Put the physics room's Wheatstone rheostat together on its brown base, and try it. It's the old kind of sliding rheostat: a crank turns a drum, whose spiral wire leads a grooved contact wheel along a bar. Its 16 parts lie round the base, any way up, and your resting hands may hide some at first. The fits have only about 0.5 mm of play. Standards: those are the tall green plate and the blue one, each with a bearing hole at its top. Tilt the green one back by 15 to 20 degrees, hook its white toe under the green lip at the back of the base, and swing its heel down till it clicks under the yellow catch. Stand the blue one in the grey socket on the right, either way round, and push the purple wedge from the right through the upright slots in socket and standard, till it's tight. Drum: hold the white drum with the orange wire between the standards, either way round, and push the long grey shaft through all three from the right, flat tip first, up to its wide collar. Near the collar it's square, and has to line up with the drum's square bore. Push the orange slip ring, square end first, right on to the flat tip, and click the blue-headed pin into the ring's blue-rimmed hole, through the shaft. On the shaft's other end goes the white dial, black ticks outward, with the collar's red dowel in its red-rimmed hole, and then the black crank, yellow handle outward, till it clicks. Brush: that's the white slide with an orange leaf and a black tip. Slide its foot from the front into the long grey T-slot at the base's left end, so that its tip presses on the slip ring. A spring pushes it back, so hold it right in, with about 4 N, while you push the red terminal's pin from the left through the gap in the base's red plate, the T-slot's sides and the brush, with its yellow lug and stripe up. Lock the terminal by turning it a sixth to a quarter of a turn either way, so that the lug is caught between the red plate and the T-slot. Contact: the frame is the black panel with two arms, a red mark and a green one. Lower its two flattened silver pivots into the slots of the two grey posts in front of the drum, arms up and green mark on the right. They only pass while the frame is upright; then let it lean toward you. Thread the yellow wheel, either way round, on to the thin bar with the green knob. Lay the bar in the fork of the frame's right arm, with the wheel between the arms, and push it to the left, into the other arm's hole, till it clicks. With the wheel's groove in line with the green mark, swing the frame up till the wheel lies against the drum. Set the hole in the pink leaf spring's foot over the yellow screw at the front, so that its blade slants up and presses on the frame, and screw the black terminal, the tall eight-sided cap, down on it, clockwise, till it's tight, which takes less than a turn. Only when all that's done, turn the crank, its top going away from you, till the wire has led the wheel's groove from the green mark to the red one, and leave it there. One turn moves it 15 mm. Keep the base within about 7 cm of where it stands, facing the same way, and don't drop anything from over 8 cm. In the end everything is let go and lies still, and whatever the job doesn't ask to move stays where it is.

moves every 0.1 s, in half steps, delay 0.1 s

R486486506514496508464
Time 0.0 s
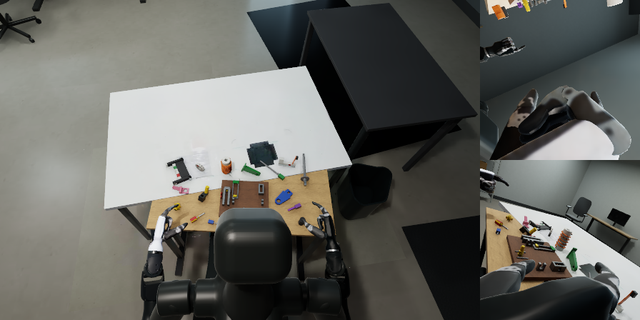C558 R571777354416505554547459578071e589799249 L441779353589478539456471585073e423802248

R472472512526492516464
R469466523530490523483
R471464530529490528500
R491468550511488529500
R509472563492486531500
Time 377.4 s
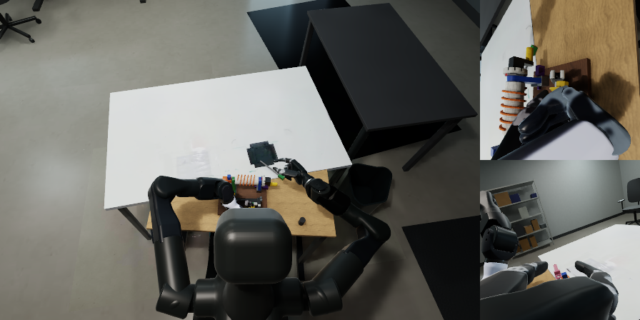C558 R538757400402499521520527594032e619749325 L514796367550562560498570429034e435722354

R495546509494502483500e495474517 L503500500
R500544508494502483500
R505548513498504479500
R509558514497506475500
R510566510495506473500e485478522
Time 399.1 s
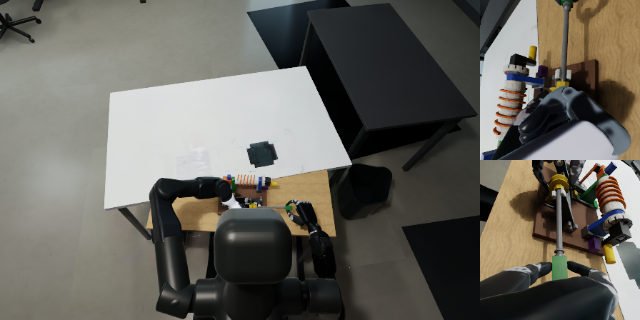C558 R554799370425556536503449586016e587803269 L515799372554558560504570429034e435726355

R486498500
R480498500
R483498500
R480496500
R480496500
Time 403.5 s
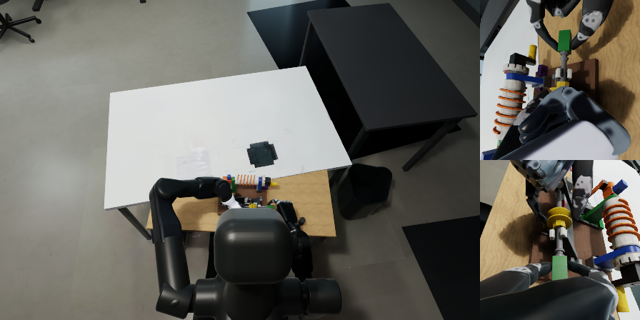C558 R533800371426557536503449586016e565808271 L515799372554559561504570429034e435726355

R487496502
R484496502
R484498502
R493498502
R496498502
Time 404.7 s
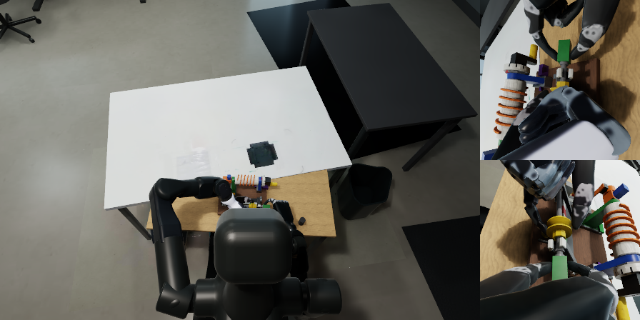C558 R529799371427557537504449586016e561808272 L515799373554558561504570429034e435726355

R494500500
R500500500
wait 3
R500500500
R497500500
R494500500
R492500500
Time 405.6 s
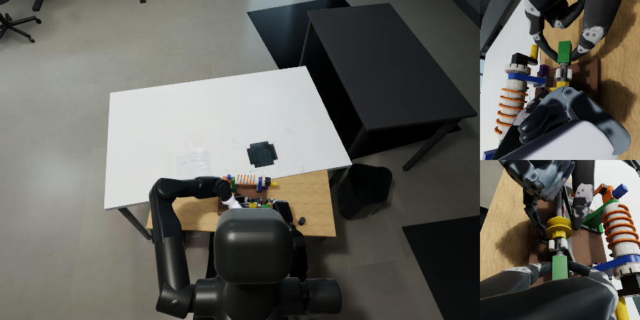C558 R529799371427557537505449586016e561808272 L515798373554558561505570429034e435726355

R489498497501496501490
R486498495500492503490
R486498495500492503490
R487498496500496500490
R486496498501500499490
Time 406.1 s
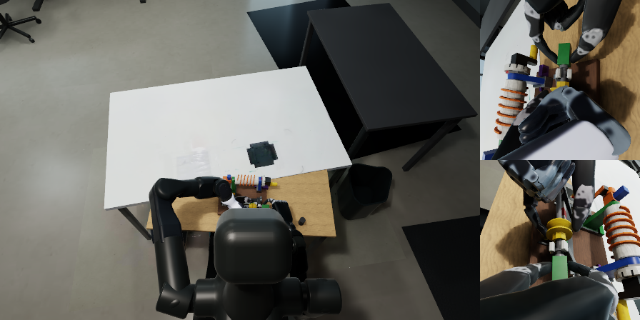C558 R528800371426557537504450586016e561808272 L515798372554558561505570429034e435726355

R484496499
R484496499
R489500500500502500490
R492500500
R489498497
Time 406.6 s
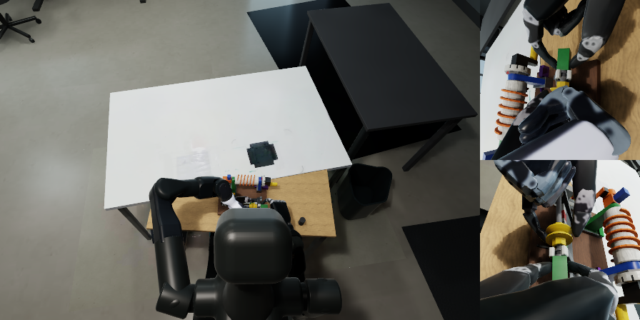C558 R526799371427557538504449586016e559808272 L515798373554558561505570429034e435726355

R484498493
R481496491
R500500500500500500490
hold
hold
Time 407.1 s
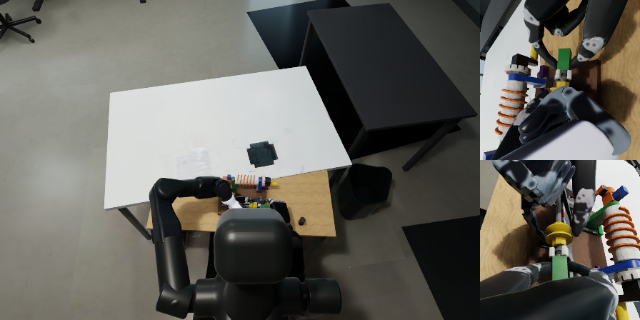C558 R526799371428558539506449586016e558808271 L515798373554558561505570429034e435726355

hold
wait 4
R496500499
R491500497
R490500499
R487500499
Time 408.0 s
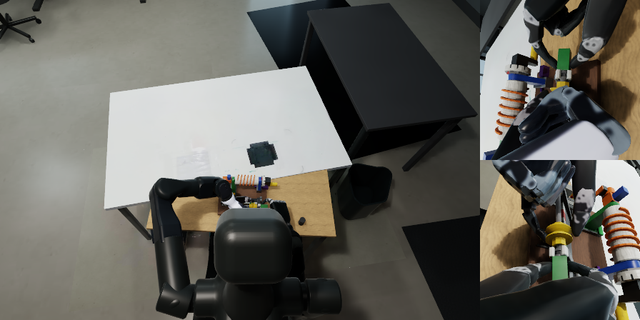C558 R526799371428558539505449586016e558808272 L515798373554558561505570429034e435726355

R500500500
hold
hold
hold
hold
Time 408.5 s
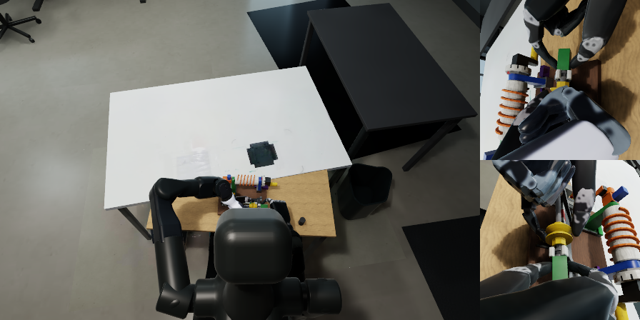C558 R526799371428558539505449586016e558808272 L515798373554558561505570429034e435726355

L500500500500500500520
L500500500500500500520
L500500500500500500515
L500500500500500500506
hold
hold
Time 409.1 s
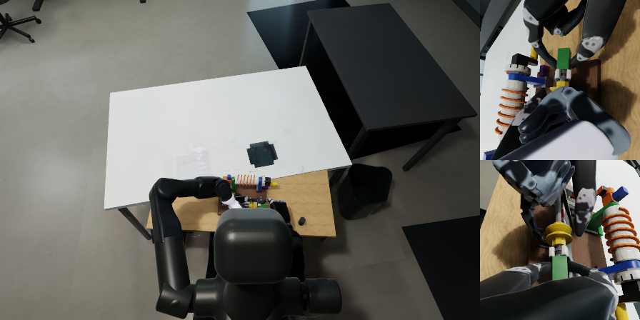C558 R526799371428558539505449586016e558808272 L515798373554558561505570429042e435726354

hold
L491484489
L482466478497498497500
L492442473490494485500
L504424484487488476500
L515424495485482469500
L518432498484480468500
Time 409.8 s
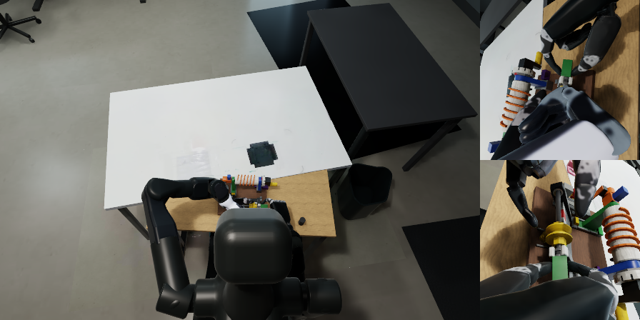C558 R526799371428558539505449586016e558808272 L515788367557558558514563424043e429723353

L517442500484478468500
L514448500482476469500
L509450503481476471500e461534485
L506446506482476469500e461538483
L499450510481474471500
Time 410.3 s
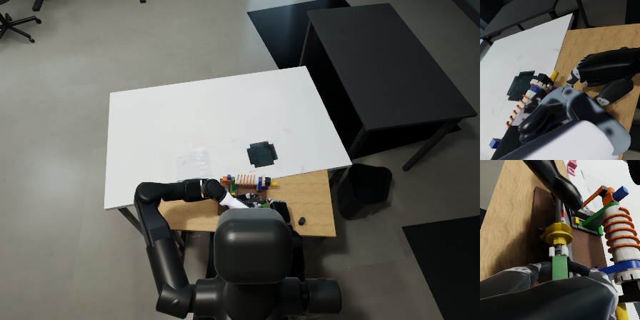C558 R526799371428558539505449586016e558808272 L521772367561550562543544422043e421726350

L495454511480476472500
L490450513480476472500
L488448516481474471500
L482448519482474472500e466534478
L478450520481474474500e467536477
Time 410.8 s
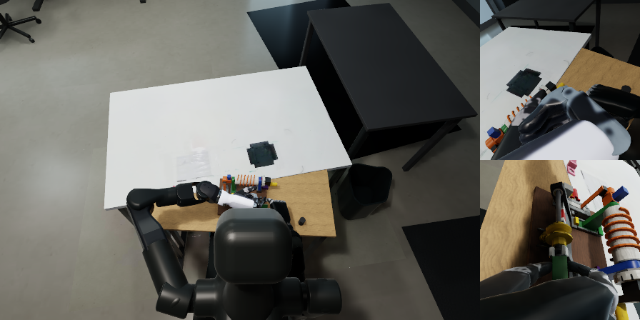C558 R526799371428558539505449586016e558808272 L520759370559546567567519428043e414732346

L472456523478474474500
L467460523478474474500
L464460526478474474500
L461458526480474475500
L455460529480474475500e471534472
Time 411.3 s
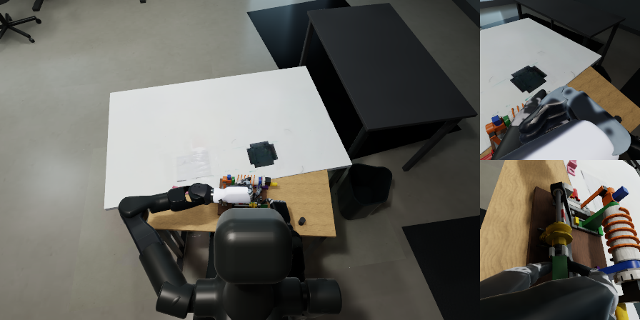C558 R526799371428558539505449586016e558808272 L513746377553545571583488446043e406738341

L451460528480474475500e472538471
L450470530477472475500
L450478530475474477500
L450480532477476475500
L450476535478474474500e488544478
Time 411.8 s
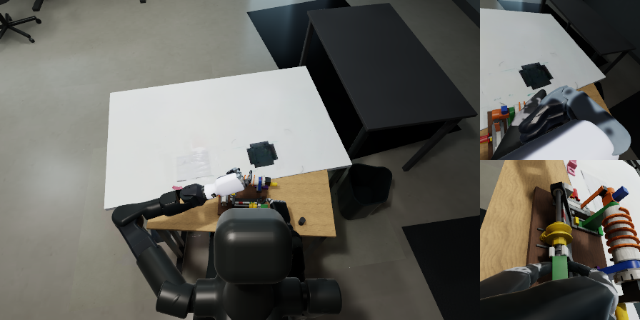C558 R526799371428558539505449586016e558808272 L503736384548548574587461469043e401744336

L447484535477474475500e491554475
L446494531474476475500
L446506528473478477500
L440504528474478475500e494548475
L436502527475478474500e496558472
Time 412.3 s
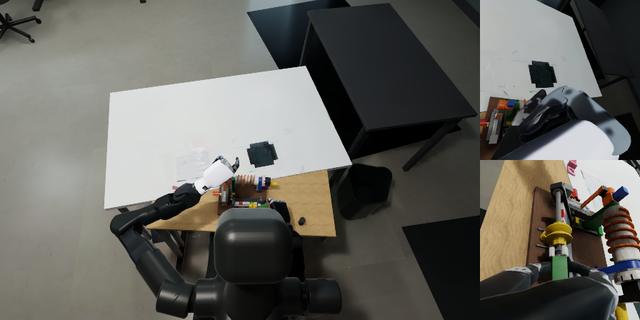C558 R526799371428558539505449586016e558808272 L489732393543552574580440496043e399752331

L433514524472476474500
L435526519471478475500
L432524516471480475500
L427524513473480477500e499556463
L422528509473478477500e503564459
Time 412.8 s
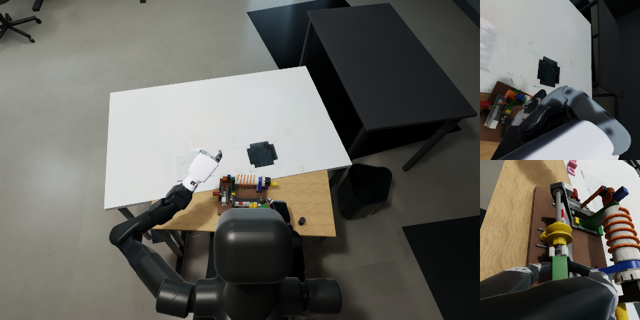C558 R526799371428558539505449586016e558808272 L475734398542559569566428522043e397759325

L453528503481488482500
L460536495480490484500
L443534496475486479500e503544467
L453524497481488485500e512546473
L455532493483490483500
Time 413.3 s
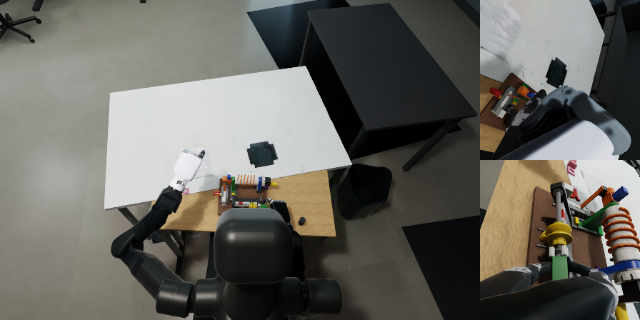C558 R526799371428558539505449586016e558808272 L460738399543563565550424542043e397769318

L452542484475490479500
L453534488480490484500e508538469
L450534483481490485500e513544466
L448540476477490481500
L457540478478492485500
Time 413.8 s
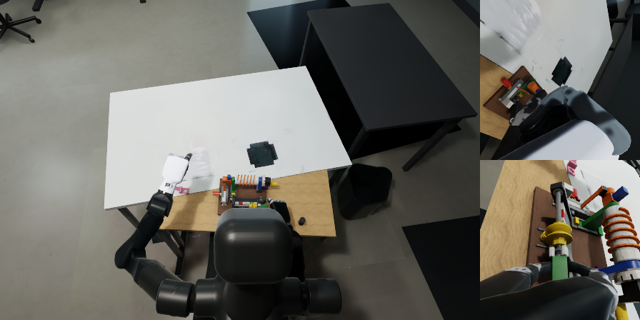C558 R526799371428558539505449586016e558808272 L449744396547566558535426557043e398777311

L454538476481490485500e508534463
L447540469478490482500e512538459
L455540469480492481500
L458546466478496482500
L454546459477496481500
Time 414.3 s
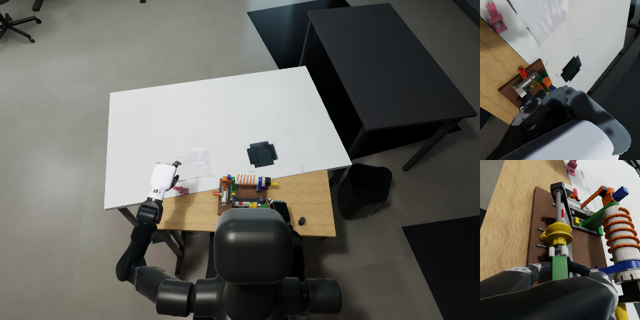C558 R526799371428558539505449586016e558808272 L439752390554568550521432570043e399783302

L447544460477492484500e506528453
L451544453478494485500e510530452
L460540446480498481500
L460546440478498482500
L469534460484498490500
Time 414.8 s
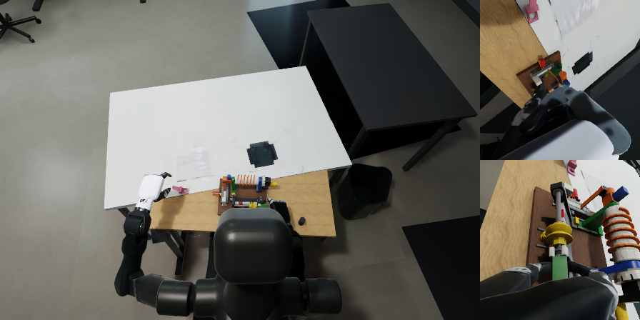C558 R526799371428558539505449586016e558808272 L429760379564566540509443581043e398787291

L475530454484500493500e505514463
L479530441481502491500e506514456
L476526436483500489500
L485526452486500492500
L489522459484500496500
